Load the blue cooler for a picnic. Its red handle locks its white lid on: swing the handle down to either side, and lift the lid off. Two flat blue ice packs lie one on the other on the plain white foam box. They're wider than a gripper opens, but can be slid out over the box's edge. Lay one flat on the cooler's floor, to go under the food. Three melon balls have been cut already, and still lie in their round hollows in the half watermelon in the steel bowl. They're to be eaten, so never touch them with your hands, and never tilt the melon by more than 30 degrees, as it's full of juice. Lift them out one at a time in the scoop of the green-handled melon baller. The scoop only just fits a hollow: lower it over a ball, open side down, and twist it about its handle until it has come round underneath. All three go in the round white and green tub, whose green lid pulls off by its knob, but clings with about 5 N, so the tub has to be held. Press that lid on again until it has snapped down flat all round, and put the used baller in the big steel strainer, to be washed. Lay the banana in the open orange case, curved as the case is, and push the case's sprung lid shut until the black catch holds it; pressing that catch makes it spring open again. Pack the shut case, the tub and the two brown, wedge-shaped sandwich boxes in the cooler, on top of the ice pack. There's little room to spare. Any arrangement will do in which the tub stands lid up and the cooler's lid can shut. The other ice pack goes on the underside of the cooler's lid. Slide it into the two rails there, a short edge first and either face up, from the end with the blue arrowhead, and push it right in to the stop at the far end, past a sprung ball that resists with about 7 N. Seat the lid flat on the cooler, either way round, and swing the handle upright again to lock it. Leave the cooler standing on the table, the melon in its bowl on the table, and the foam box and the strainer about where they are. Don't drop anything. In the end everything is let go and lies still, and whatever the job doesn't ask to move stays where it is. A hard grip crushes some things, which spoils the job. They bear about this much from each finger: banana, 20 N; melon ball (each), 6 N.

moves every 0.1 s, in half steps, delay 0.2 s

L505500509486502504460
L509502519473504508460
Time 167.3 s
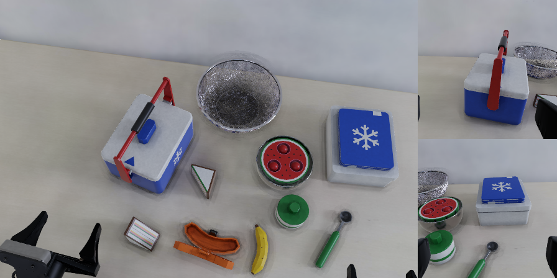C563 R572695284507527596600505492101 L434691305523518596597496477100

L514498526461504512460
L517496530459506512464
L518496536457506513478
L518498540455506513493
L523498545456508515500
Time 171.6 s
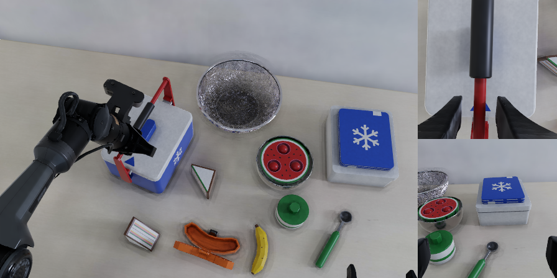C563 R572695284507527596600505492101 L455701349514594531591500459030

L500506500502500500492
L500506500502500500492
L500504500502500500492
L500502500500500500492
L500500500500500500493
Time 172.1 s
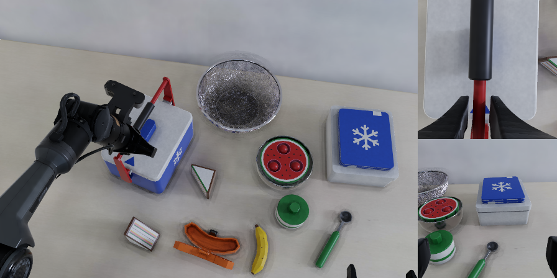C563 R572695284507527596600505492101 L455702349514594532591500459017

hold
hold
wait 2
L481500509497498492500
L460504516494498487500
L447510522491500481500
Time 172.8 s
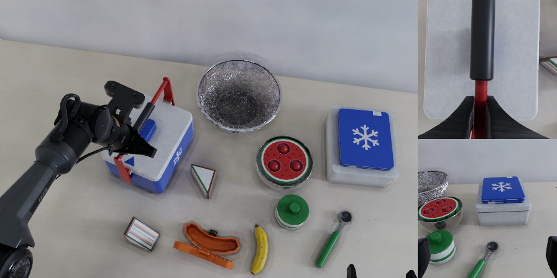C563 R572695284507527596600505492101 L455702349515594532591500458010

L441514525491500479500
L447522524489502479500
L451526522489502479500
L455530521489502479500
L456534519488502477500
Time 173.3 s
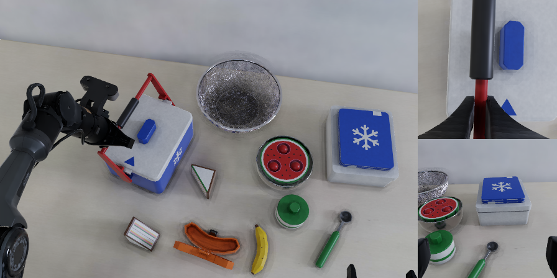C563 R572695284507527596600505492101 L444705354527592527590485460010

L462540518488502477500
L466544517488502477500
L472546514490502477500
L476546514490502475500
L487530510493502483500
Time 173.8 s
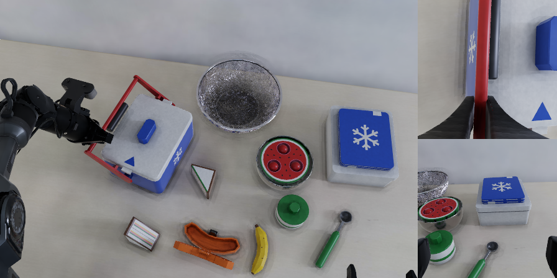C563 R572695284507527596600505492101 L435714358540589520587470462010

L491528507495502483500
L493526505496502484500
L493528505496502484500
L497518505496502488500
L499514504496502488500
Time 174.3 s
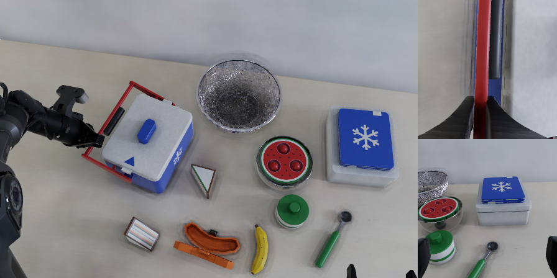C563 R572695284507527596600505492101 L433722359549586516583459463010

L500512502496500488500
L500514502498500490500
L500512502498502490500
L500514502498502490500
L500514502497500490500
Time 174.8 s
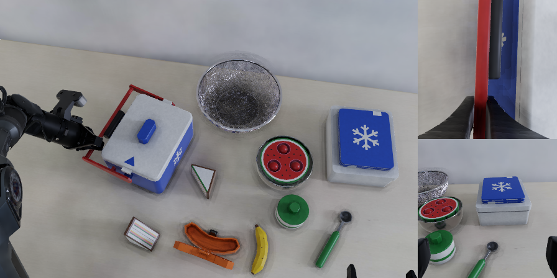C563 R572695284507527596600505492101 L432725359553584514581454464010

L500510502497500490500
L500502502499500492500
L500498502499502494500
L500496502
L500494502
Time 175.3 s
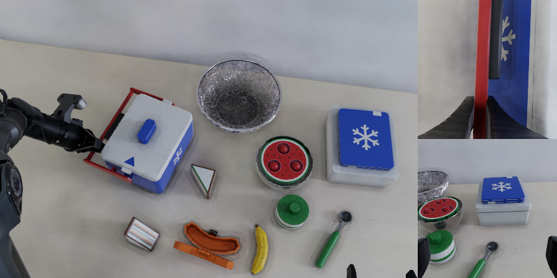C563 R572695284507527596600505492101 L432728359556582513580451465010

L500494502
L500494502
L500494502
L500494502
L500496502
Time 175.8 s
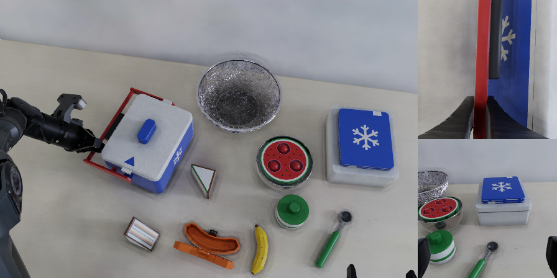C563 R572695284507527596600505492101 L433728359557581512579450465010

L500496502
L500496502
L500496502
hold
R503504510487504506500 L500498502502500500515
R505510519474506512500 L500498502502500500515
R506510527467508519500 L500500500500498500508
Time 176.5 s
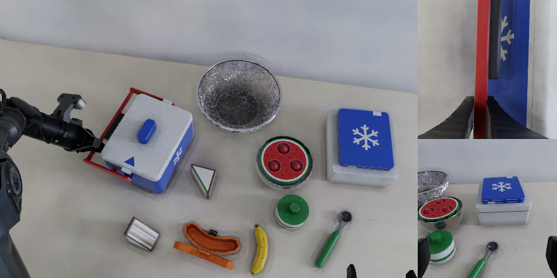C563 R572696284507529595600505491101 L433728359557581512578450464017

R505506534467512523500
R510506537469514525500 L485476494500496502500
R512508539469518525500 L470450490501496504500
R511504531478514517500 L472452490
R508504527484514517500 L495446491503496510500
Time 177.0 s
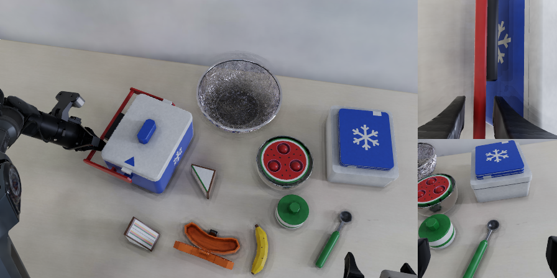C563 R573700290508554584597515481101 L431724359557581515579451463025

R508508527484514517500 L517440493506496515500
R511510531483516519500 L531432493509496519500
R510504523488512512500 L527456494506496515500
R508506525488514514500 L540470496505496519500
R508510529486516516500 L552478498506496525500
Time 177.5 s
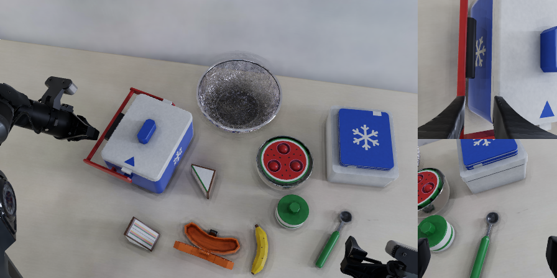C563 R574702295508564576593523471101 L433709359551583521583459461025

R511512535485518519500 L565474500509496531500
R512512539485518519500 L573484501509498533520
R512512539485522521500 L575498503509498533520
R510512539487522520500 L574506507509498533509
R513516545487526522500 L574504511513498534500
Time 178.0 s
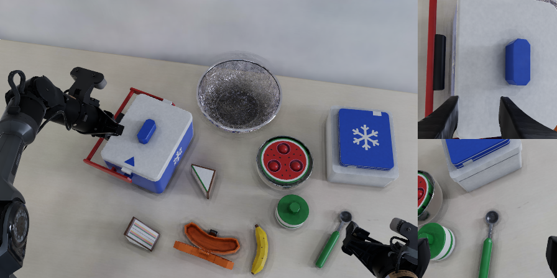C563 R575704302508573568585530458101 L447704358535591525588478459044

R516518550485528522500 L577498513517496534500
R514514538489524518500 L557498514514496526500
R515514542491528520500 L528500514510496515500
R516518550489532524500 L506504513505496507500
R520522562490536526500 L498506512505498503500
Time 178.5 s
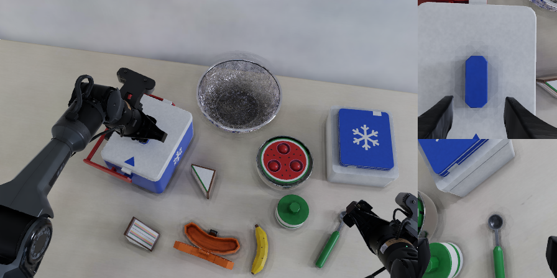C563 R577709310507581559571537440101 L461704358517594531590498457045

R520524564492538526500 L500506512
R518524564494540527500 L500506510
R518524566494542527500 L500506510
R520524566496542527500 L499506508
R520526566496542527500 L501506504
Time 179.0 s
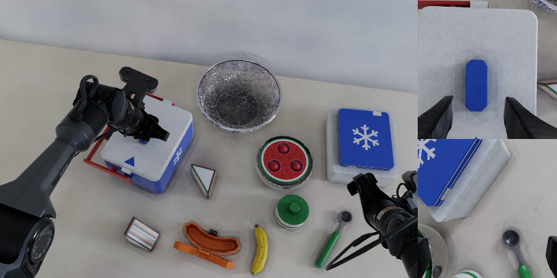C563 R580714324507585552546543422101 L461704359516593532591499458045

R520526566498542527500
R518524566498542527500
R515516544499530518500
R514514538498528516500
R514514536500526516500
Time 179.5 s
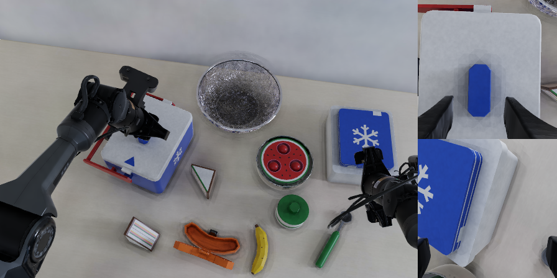C563 R583720337506587549515548413101 L461705360515593533591500458045

R514514538500526516500
R512510526500520512500
R512508523499516508500
R511508521499516508500
R511508519499514508500
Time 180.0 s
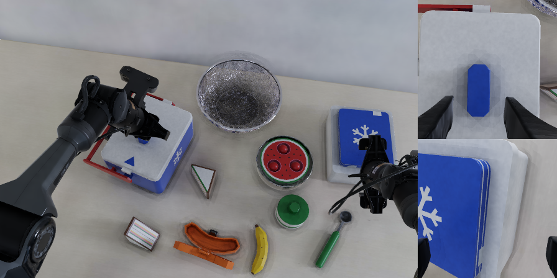C563 R584722344506587548499549413101 L461705360515593533591500458045

R511506517501512506500
R510506515501512506500
R511504517501512506500
R511504519501512506500
R510502515501510504500
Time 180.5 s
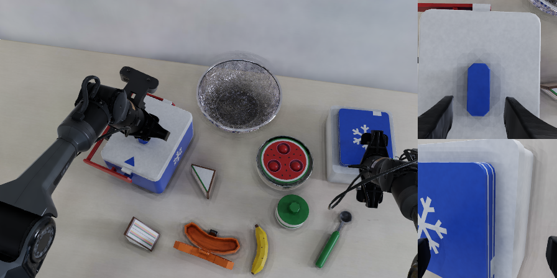C563 R585724348506587548489549413101 L461705360515593533591500458045

R509502507498506502500
R506500501
R508500499
R508500499
R508500501
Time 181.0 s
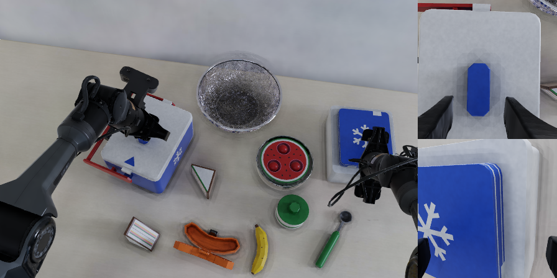C563 R585724349506587548485549414101 L461705360515593533591500458045

R506500501
hold
hold
hold
hold
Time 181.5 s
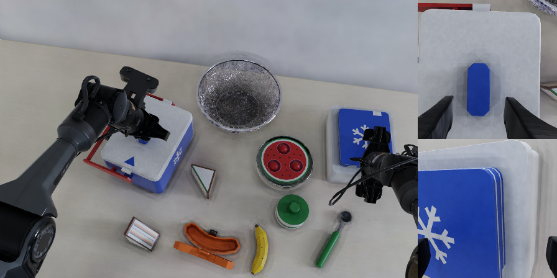C563 R586724350506588548485548414101 L461705360515593533591500458045

hold
L501516506
L502530512500498500500
L502536514
L502528510
L503522510
L503518510
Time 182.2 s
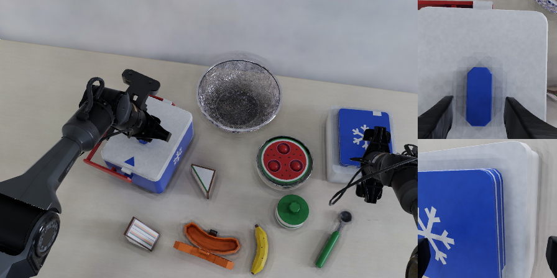C563 R586724350506588548485548414101 L461710362515593532591500459045

L503516508
L503516506
L503516506
L503516506
L503514506
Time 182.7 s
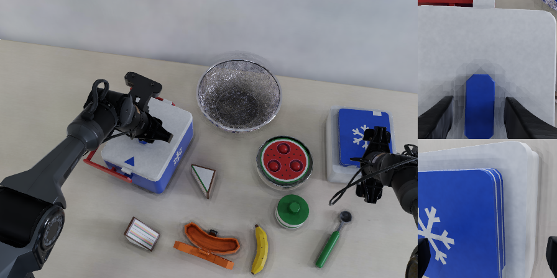C563 R586724350506588548485548414101 L461714363515593533591500459045

L503508504
hold
hold
hold
L500500500500500500460
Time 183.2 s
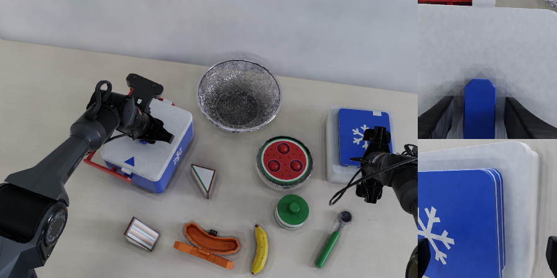C563 R586724350506588548485548414101 L462716364514593533591500459045

L500500500500500500460
L500500500500500500470
L500500500500500500476
L500500500500500500476
L500500500500500500476
